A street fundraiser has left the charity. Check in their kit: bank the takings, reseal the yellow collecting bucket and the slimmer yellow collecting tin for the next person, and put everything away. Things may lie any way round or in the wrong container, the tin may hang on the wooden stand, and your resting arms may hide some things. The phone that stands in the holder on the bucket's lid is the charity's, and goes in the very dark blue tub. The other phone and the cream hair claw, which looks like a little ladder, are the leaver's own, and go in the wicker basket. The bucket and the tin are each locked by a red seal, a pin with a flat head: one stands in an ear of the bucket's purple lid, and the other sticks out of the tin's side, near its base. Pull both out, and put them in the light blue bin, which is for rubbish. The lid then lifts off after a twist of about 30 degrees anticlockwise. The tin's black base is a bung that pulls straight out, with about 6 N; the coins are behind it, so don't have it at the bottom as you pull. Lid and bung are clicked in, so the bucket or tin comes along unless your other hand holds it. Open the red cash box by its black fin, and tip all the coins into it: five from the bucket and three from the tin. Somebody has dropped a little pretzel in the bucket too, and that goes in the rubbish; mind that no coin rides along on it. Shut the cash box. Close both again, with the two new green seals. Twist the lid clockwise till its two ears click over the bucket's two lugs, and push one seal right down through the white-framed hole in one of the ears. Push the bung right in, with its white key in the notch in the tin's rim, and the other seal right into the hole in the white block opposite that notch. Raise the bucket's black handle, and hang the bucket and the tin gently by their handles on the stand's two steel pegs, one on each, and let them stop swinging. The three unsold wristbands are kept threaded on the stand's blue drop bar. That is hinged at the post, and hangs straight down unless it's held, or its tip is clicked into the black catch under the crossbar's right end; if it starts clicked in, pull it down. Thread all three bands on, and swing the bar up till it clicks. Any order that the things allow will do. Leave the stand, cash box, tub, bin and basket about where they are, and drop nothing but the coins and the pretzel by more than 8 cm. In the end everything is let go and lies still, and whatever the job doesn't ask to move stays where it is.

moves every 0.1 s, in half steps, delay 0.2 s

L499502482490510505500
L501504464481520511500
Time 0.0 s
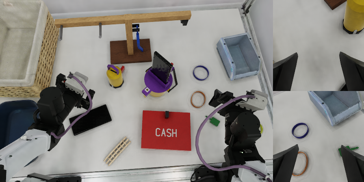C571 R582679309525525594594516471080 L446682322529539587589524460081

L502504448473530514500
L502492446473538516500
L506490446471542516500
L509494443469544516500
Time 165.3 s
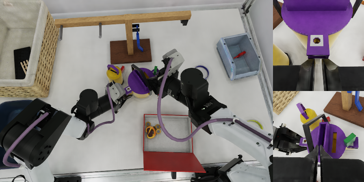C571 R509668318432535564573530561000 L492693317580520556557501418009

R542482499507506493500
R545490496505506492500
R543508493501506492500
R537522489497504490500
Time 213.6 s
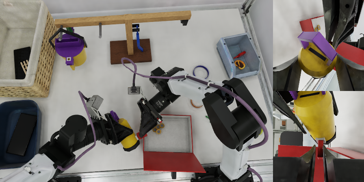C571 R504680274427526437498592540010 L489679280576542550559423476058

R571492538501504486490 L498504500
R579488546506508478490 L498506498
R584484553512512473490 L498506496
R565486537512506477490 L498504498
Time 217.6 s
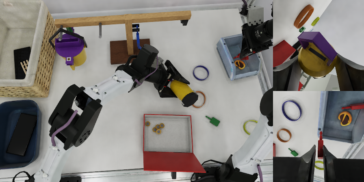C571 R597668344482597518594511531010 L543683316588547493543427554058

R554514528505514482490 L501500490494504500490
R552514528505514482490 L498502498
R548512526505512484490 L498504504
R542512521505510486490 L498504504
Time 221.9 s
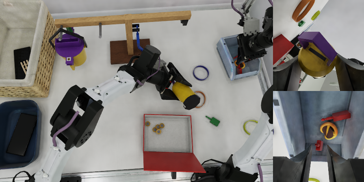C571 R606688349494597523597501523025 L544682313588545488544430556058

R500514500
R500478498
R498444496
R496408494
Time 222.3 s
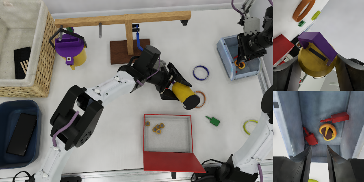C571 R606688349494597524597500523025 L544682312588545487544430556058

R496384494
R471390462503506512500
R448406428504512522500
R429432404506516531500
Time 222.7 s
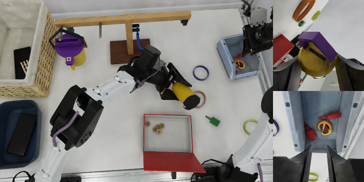C571 R606676352495596527597498524025 L544682312588545487544430556058

R427430408516520531500
R433434430524520530500
R434448445528522530500
R436460451528522530500
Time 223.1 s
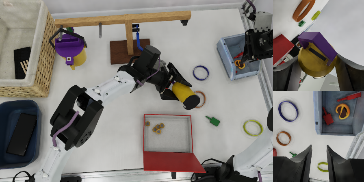C571 R598667337485595528598510519025 L544682312588545487544430556058

R436468453526522530500
R435466455528522530540
R435464457530522530540
R437466459528522530540
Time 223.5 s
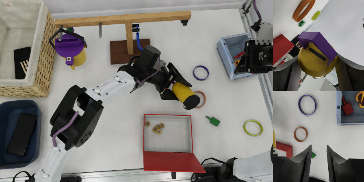C571 R588664326476589538597521512031 L544682312588545487544430556058

R435470457527520532517
R435474455527522532512
R437480455526520532500
R435480455526520532500
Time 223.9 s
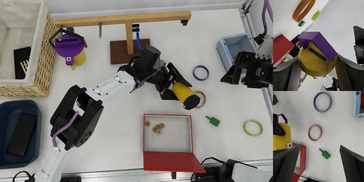C571 R580661315470581551595532505078 L544682312588545487544430556058

R433480457527518532500
R433486458526518532500
R431490454523516534500
R433490457523518534500
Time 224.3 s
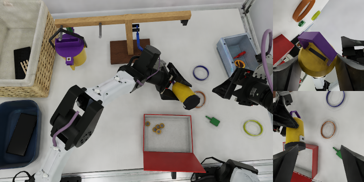C571 R571661305466571562590543500079 L544682312588545487544430556058

R437494459522516532500
R454490474516514525500
R465490483512514523500
R475494490511514519500
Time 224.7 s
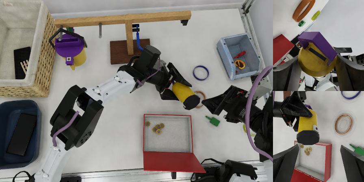C571 R561662295462558572584555501079 L544682312588545487544430556058

R475506486507514517500
R479500486507514515500
R486496495507514513500
R492496499507514511500
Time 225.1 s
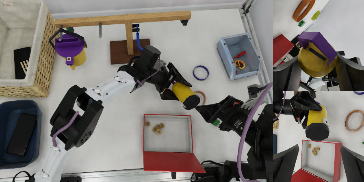C571 R556663291459550576579562502079 L544682312588545487544430556058

R494498500505514508500
R494496500505512506500
R494494500507512507500
R496496500505512506500
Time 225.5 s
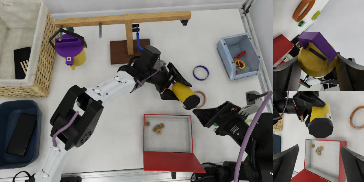C571 R553663288459547578576565501079 L544682313588545487544430556058

R500496504504512504500
R503494508504510504500
R505496510502510502500
R505496508502508502500
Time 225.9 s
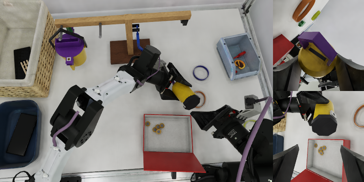C571 R552663287458544580574567502079 L544682313588545487544430556058

R505494510504508500500
R503492508504506500500
R503494508
R504494506
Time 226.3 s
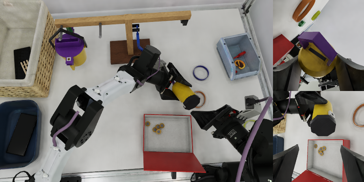C571 R552664287460544580574568500080 L544682313588545487544430556058

R502494506
R500496502
hold
hold
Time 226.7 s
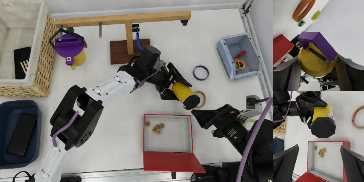C571 R552663288461543581574568499080 L544682313588545487544430556058

hold
R493512513
R488522529
R483532541
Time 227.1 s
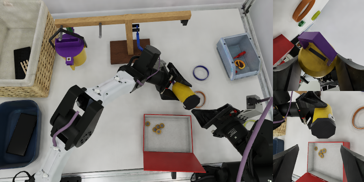C571 R552663288462543582574568499080 L544682313588545487544430556058

R484532545
R490520543
R493506540506502500500
R493498536508502501500
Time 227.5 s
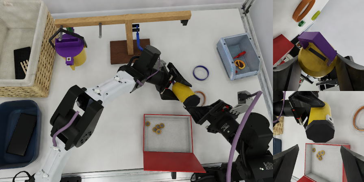C571 R550669292460546580574567498080 L544682313588545487544430556058

R492498529506502500500
R492502523
R494504522
R494506522
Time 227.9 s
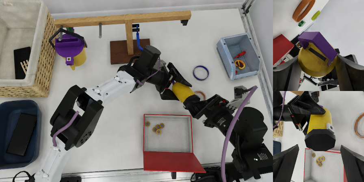C571 R548670297461544581574567499080 L544682313588545487544430556058

R497506518
R497506514
R497506512
R497504508
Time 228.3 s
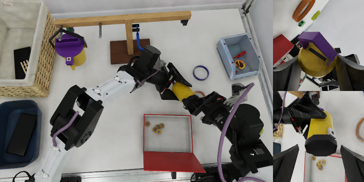C571 R547670299461544581574567500080 L544682313588545487544430556058

R500506504
R500504502
R502504500
R502506500
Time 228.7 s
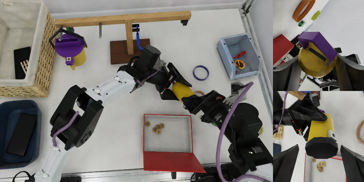C571 R547670300461543582574568500080 L544682313588545487544430556058

R502506500
R500504500
R502504500
hold
R500502500500500500460
R500502500500500500460
R500500500500500500460
R500500500500500500460
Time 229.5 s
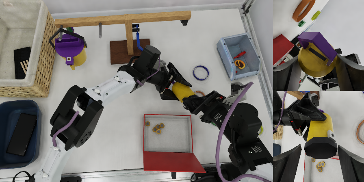C571 R547671300461543581574567500065 L544682313588545487544430556058

R500500500500500500460
R500500500500500500460
R505496492
R507492483
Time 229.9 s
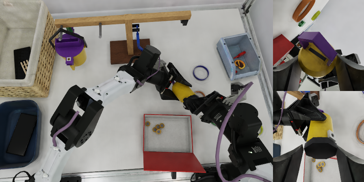C571 R547671300461543581574567500061 L544682313588545488544430556058

R512486475
R513488467
R515488465 L498502506
R515488465 L495504510
R515482465 L495506508
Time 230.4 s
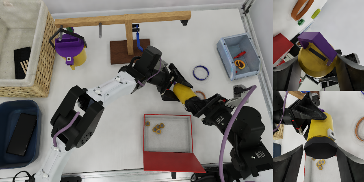C571 R548669298462542582574568499061 L545682311589544486544429555058

R515480463 L495504508
R511478465498494498490 L496504506
R505470468500492498490 L498504504
R500468474502490498490
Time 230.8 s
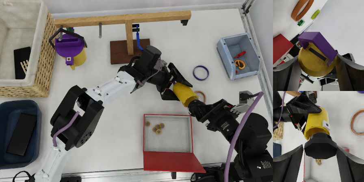C571 R551669293464543583573568496061 L544682312589545487544429555058

R500468476502490498490 L500504498
R500468476504492498490 L500502498
R500466476506492500490
R498466478506492500490
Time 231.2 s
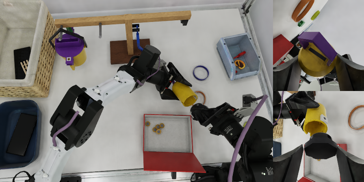C571 R553668291464545582574568495061 L544682313589545488544429556058

R497468484506492500490
R495472488506492498490
R493472491506490498490
R493470493508492499490
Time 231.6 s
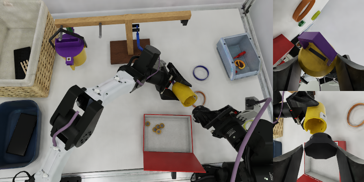C571 R554668288464546581573568494061 L544682313588545487544430556058

R494468496508492499490
R494468496508492499490
R496472498508494499490
R496484498506496500490
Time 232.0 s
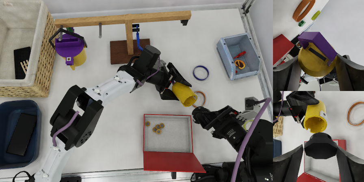C571 R554667288463546581574568495061 L544682313588545487544430556058

R496496496
hold
hold
R502504500
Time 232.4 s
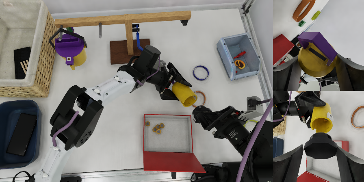C571 R553664287461543582574568500061 L544682313588545487544430556058

hold
hold
L480496480511498507490
L455492462523496516490
L451492458525496518490
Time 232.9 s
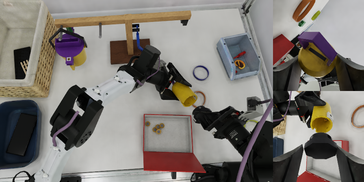C571 R553664287461543582574568500061 L544683313588546488544430556058

L443484455533494519490
L441490455538494521490
L445514457528494520490
L448526452530494523490
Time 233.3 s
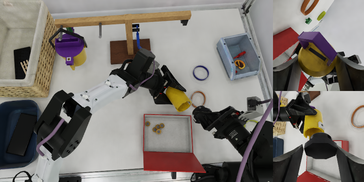C571 R553664287461543582574568500061 L537680308585552494548428550058

L452534446532496523490
L453540442530496524490
L462528445536496523490
L475518458542496521490
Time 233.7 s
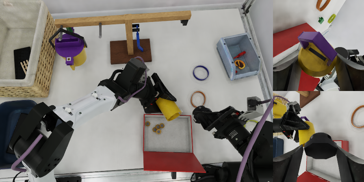C571 R553664287461543582574568499061 L526682299578563505556428541058

L482516472535496517490
L493510485537496517490
L498508496539494519490
L500510498540494521490
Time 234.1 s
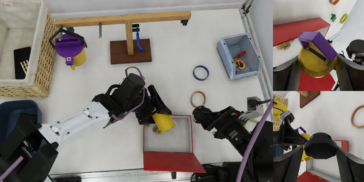C571 R553664287461543582574568500061 L522682291571569515563428529058

L501506492542496523490
L500508496542496523490
L494514498540494523490
L492520497538494525490
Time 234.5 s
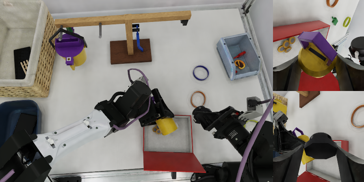C571 R553664287461543582574568499061 L524680289566570527569429516058

L490524495536492525490
L494522498536494523490
L492520497536494523490
L494518500536492521490
